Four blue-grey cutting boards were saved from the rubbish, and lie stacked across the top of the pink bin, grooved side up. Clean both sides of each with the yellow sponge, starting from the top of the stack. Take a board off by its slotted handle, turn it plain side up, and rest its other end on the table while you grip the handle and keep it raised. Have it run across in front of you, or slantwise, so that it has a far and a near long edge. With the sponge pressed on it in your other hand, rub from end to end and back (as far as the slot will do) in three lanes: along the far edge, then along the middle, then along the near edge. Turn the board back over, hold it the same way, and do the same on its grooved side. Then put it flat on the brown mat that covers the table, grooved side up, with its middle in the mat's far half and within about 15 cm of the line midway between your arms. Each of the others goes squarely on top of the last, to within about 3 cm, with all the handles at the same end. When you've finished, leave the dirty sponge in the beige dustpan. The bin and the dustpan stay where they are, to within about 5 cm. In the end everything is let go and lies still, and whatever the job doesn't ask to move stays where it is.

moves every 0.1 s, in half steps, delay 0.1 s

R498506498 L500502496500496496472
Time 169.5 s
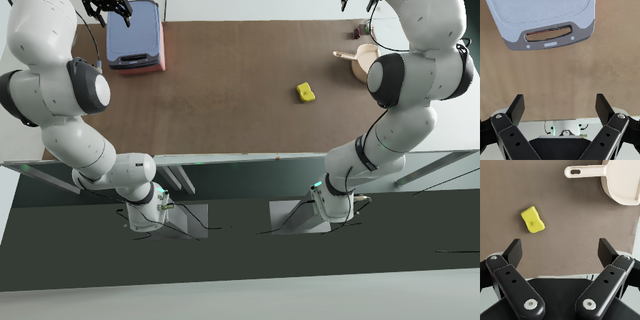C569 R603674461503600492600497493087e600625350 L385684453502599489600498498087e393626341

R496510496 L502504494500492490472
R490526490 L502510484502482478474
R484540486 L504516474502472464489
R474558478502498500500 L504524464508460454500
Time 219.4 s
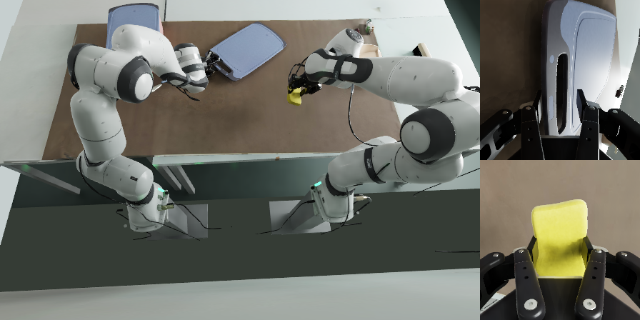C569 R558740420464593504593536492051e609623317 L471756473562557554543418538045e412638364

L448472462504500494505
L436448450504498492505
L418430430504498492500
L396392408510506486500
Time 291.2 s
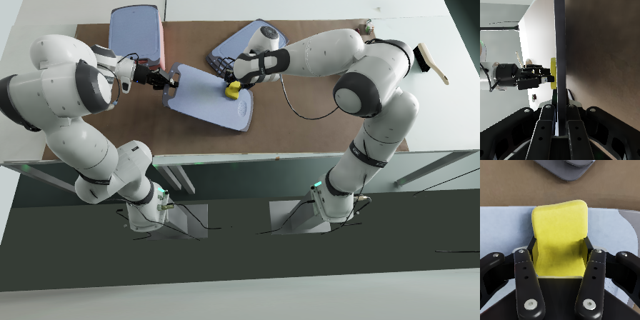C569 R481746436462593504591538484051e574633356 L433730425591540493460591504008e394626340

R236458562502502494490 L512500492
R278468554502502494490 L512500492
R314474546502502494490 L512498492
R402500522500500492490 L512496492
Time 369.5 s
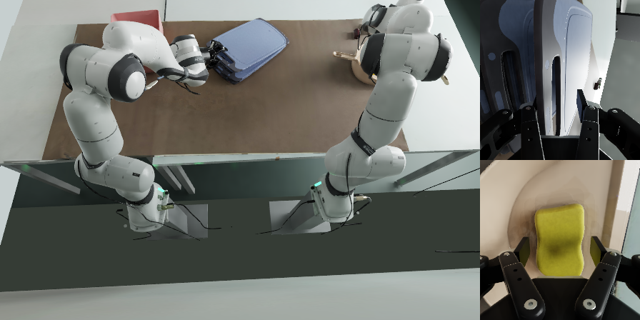C569 R660753477499600501600501498072e609641379 L481744479566551555539414533045e409638365

R502360482 L458518470494498510500
R502360480494502496500 L448510458498498506500
R502372480494502494500 L438512446
R504386482492504494500 L436514440
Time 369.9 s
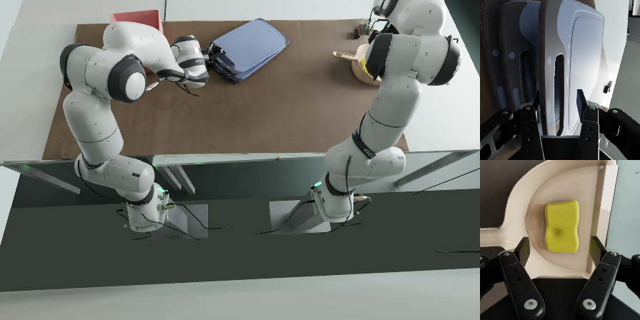C569 R660733478498600503600502499072e609636373 L477746476564554555541416535045e409637363

R504414482492504494500 L434506438
R506436482492504494500 L434496440498500502500
R508462482492504494500 L420460428500498498500
R508480482492506494500 L406434410500498496500
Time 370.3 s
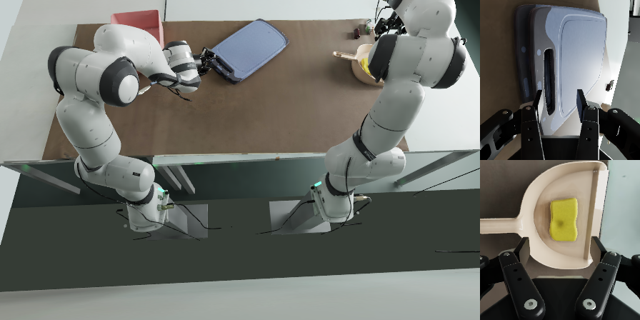C569 R659722478497600503600503500072e609634370 L468744470564553555540415534045e405632355

R510488480492506494500 L410402402502500492500
R508492480492506494500 L420378398504500490500
R508492480492504494500 L440382410504500490500
R508492480492504494500 L454398422504500492500
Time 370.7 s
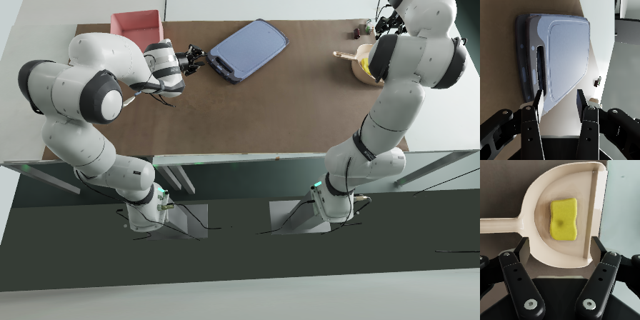C569 R660722477498600502600502499072e609634369 L457724459567546559535411529045e400626335

R506492484494504494500 L468434440502500494500
R502492490496504496500 L474464456
R500494494 L482494472
R500496496 L486510482494500500500
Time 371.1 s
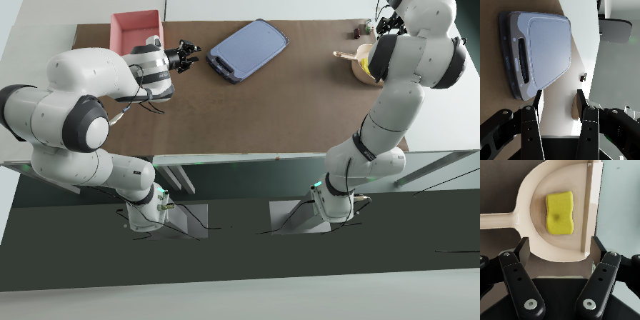C569 R660721476500600500600500497072e609634369 L455715454568542560533409526045e397624323

L488518488492500500500
L488518492492500502500
L488518492492500502500
L488516492494500502500
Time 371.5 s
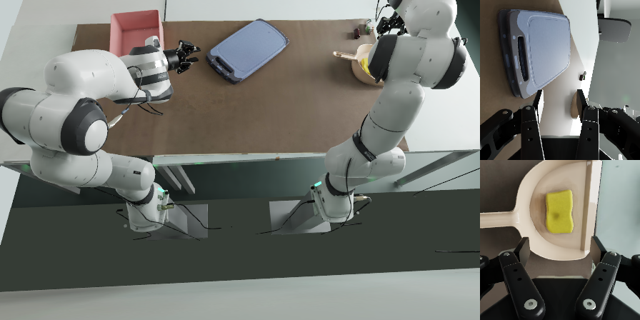C569 R661720475501600499600499497072e609634369 L455715453568542559533409527045e397624322

L488514494
L492510496
L496504498
hold
